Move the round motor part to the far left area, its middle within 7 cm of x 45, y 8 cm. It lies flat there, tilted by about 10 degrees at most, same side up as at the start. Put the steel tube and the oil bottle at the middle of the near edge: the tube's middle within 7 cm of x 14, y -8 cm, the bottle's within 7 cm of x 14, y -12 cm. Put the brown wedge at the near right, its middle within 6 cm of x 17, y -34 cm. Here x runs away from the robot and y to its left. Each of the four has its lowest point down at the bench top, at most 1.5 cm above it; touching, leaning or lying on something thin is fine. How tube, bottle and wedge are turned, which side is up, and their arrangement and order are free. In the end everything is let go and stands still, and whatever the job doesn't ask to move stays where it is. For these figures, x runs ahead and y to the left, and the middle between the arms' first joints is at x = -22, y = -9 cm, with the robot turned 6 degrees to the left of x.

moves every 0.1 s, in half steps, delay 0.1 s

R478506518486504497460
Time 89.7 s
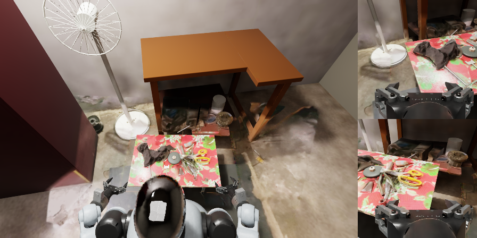C551 R566789359479558579596496529102e560752211 L404791362520556581596503474102e419760215

R455512538474510496460
R452492541486502497460
R444526523469502495472e771352625
R434534526461504494484e755364709
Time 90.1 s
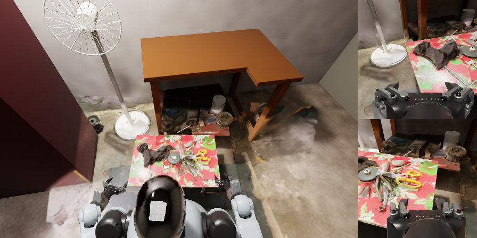C551 R561789366484565574598499522057e584744221 L404791362520556581596503474102e419760215

R448524521469502493492e679402688
R448522525467502489500e636426722
R441516536469504489500
R463500538483502492500
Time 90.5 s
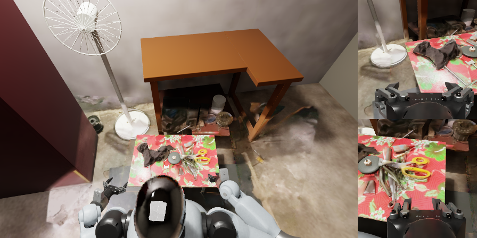C551 R551795370488581558598502517046e616729254 L404791362520556581596503474102e419760215

R455506538477506494500e494564653
R440506548471508495500e480566689
R446502543477504494500e479544663
R436504546475502492500e458558671
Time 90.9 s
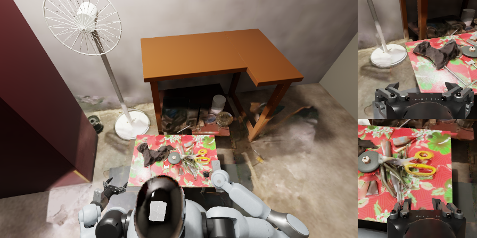C551 R544798374492589546599502512046e616736279 L404791362520556581596503474102e419760215

R428508549475500492500e442554672
R434504548484498496500
R445508537485498495500
R442516528484498496500e474442623
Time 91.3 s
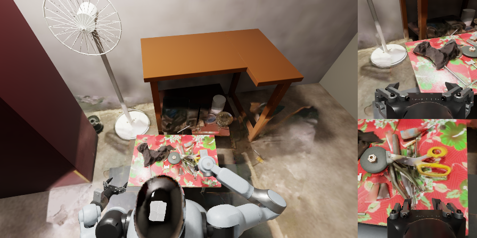C551 R531801380496595530599501511046e608743307 L404791362520556581596503474102e419760215

R441518530484496496500
R438520526482496496500
R438524520482498496500e443460600
R444520519484498496500e444464586
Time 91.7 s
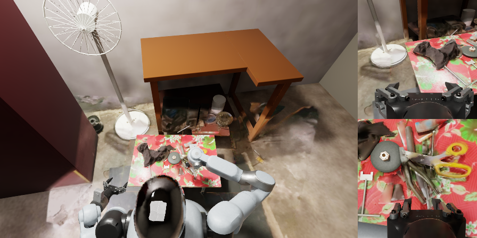C551 R518806383496599516599502513046e600736328 L404791362520556581596503474102e419760215

R467512515489498495500
R473510513492498497500
R473514507492500497500e468474541
R471514507492500497500e470464543
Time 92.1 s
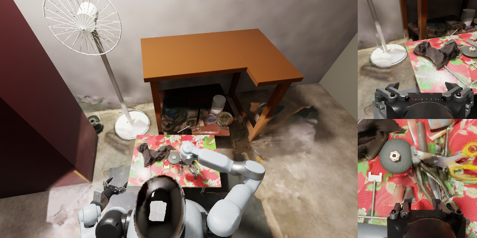C551 R510808385498600508599501514046e592732339 L404791362520556581596503474102e419760215

R481508510494498497500
R485506507
R486506505496500498500e484466524
R486506503e484456526
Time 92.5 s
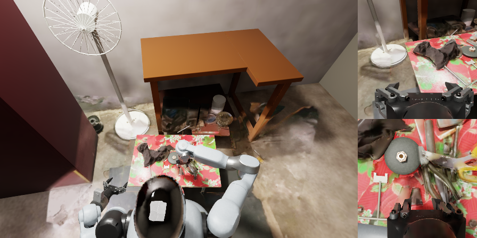C551 R504811385499600502599501515046e587727346 L404791362520556581596503474102e419760215

R495504511498500498500
R494504505
R490506503496500498500e484464520
R488504501e482454524
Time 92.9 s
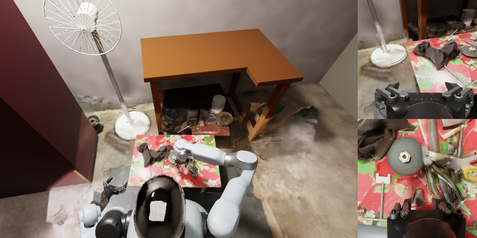C551 R502812385499600499599501515046e584722349 L404791362520556581596503474102e419760215

R501500510
R504500504
hold
hold
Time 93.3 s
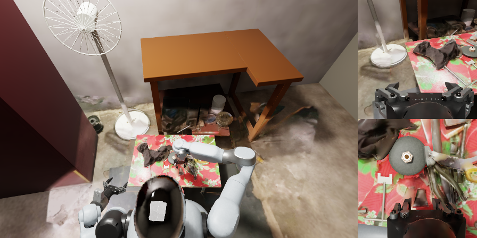C551 R501812386500600499599500515046e582717352 L404791362520556581596503474102e419760215

hold
R500518502
R500532502
R502540498
R500534496e491494507
R500528496e491486509
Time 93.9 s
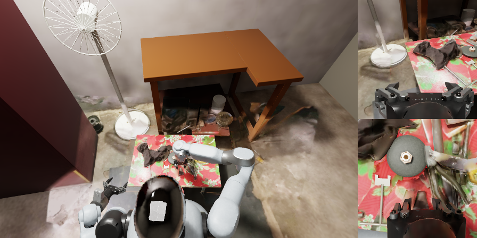C551 R501817386499600499599501515046e581719352 L404791362520556581596503474102e419760215

R504518502
R504514504
R500514502
R500516498
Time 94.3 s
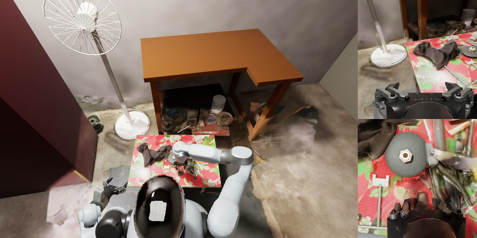C551 R501821386500600499599500515046e580718353 L404791362520556581596503474102e419760215

R500516498
R500514500e494496505
R500510498e496492504
R502504502
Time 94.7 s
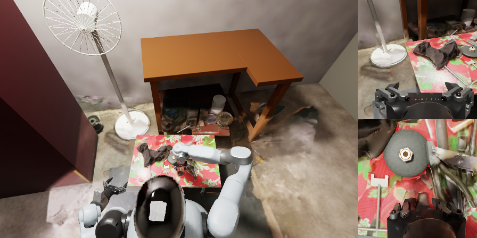C551 R501823386500600499599501515046e579718353 L404791362520556581596503474102e419760215

hold
hold
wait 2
R500500500500500500460
R500500500500500500460
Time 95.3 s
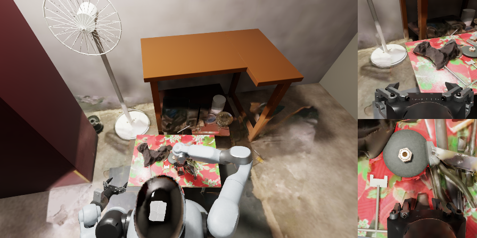C551 R501824386500600499599500515040e579718354 L404791362520556581596503474102e419760215

R500500500500500500466
R500500500500500500472
R500500500500500500472
R500500500500500500472
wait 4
R500450500
R500402500
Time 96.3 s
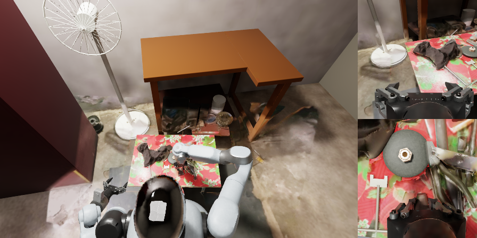C551 R501822386500600498599500515029e579717354 L404791362520556581596503474102e419760215

R497420510
R497468510
hold
hold
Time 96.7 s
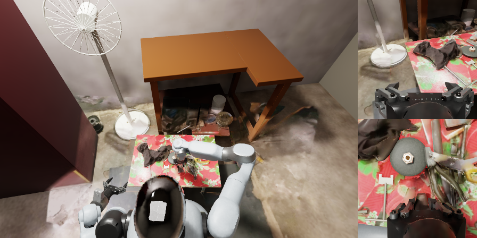C551 R501811386500600499599501515029e581711354 L404791362520556581596503474102e419760215

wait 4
R529498493500508500490
R559498488500514500490
R575496487500518500490
R547498489500510500490
R545498490500510500490
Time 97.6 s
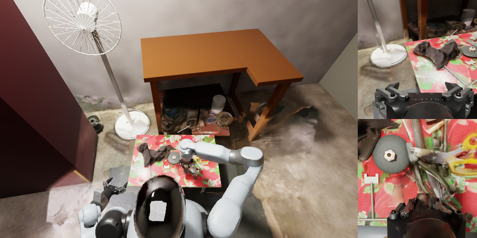C551 R512811384500600499600500506029e590711347 L404791362520556581596503474102e419760215

R557498487500514500490
R575498485500518500490
R545498490500512500490
R545500490500512500490
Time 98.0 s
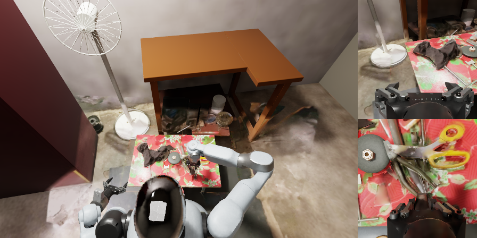C551 R523810381500600499600500497029e598709340 L404791362520556581596503474102e419760215

R557498487500514500490
R575500485500518500490
R545500492502510500490
R545500492502510500490
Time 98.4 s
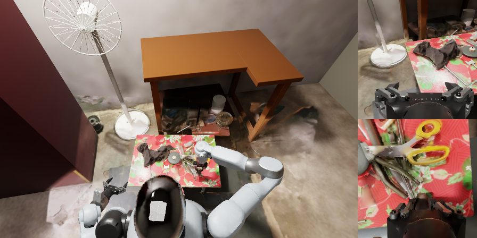C551 R534810379500600499599500488029e606708332 L404791362520556581596503474102e419760215

R555498487500514502490
R575498485500518500490
R545498490500512500490
R543506492500512500490
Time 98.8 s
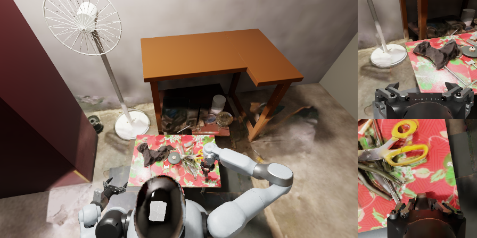C551 R546810376500600499598500478029e612707322 L404791362520556581596503474102e419760215

R555514489500514500490
R567518486500516500490
R543514488500510500490
R522524494
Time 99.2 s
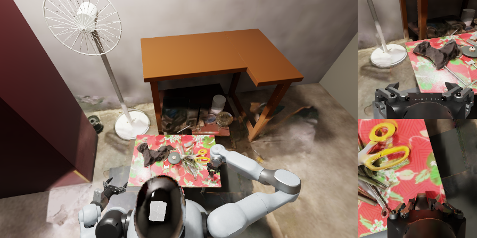C551 R556812375499600499595500470029e616707315 L404791362520556581596503474102e419760215

R508534495
R507538493
R506532495
R504526498
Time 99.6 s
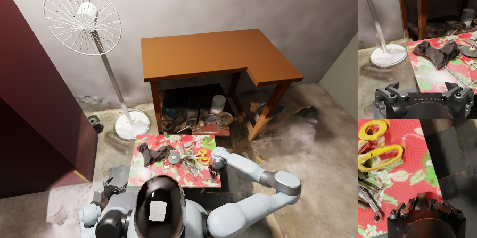C551 R558817374499600500595501469029e616708314 L404791362520556581596503474102e419760215

R504522498
R502520498
R502518498
R502516498
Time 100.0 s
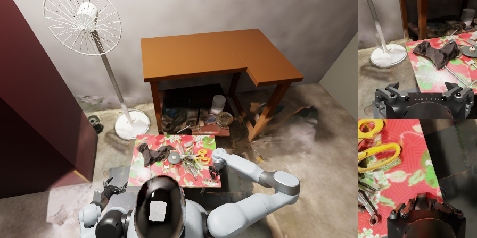C551 R559821374499600500595500469029e616709314 L404791362520556581596503474102e419760215

R502516500
R502514500
R500510498e500512498
R500506498e500512496
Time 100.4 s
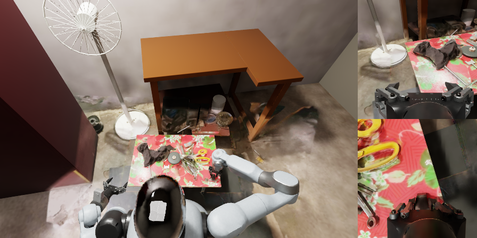C551 R559823374499600500595500469029e616710314 L404791362520556581596503474102e419760215

hold
hold
hold
hold
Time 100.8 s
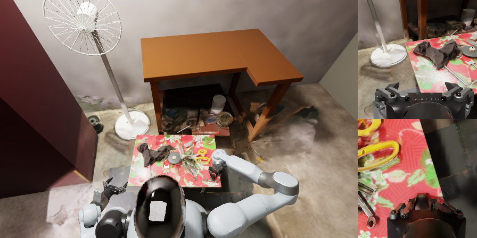C551 R559823373499600499595501469029e616711314 L404791362520556581596503474102e419760215

R502500500500500500522
R500498502500500500522
R500498502500500500520
R500500500500500500507
hold
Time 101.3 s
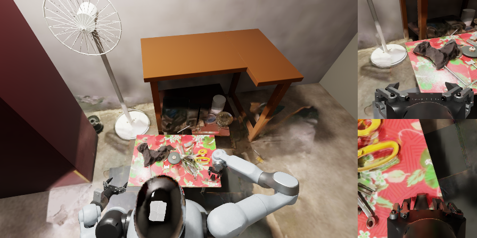C551 R559823373499600499595500469049e616711314 L404791362520556581596503474102e419760215

hold
hold
R496458504
R495414509502500502500
R478412542509508509500
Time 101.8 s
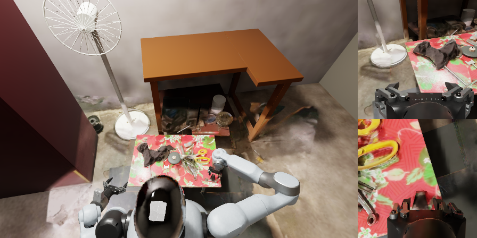C551 R560821372500600498595500469050e616711313 L404791362520556581596503474102e419760215

R464434564513518511500
R460468570509524507500
R458486568505526506500e474520549
R467498557502522504500e476526544
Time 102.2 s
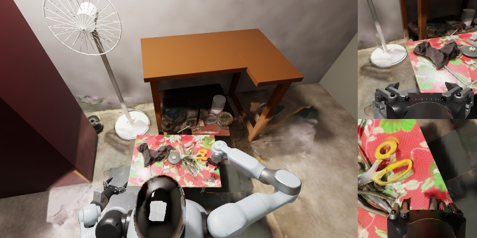C551 R554808382494600504591507459050e616708315 L404791362520556581596503474102e419760215

R465502556500522504500
R461502558498526502500
R461500556498524504500
R459502554501524506500
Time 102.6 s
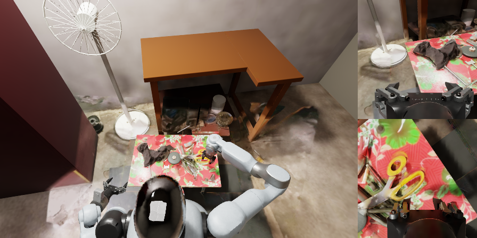C551 R546807395493600506581509442050e609715325 L404791362520556581596503474102e419760215

R461502560500526504500
R463502554498522502500
R463502556498524504500
R461502560500526504500
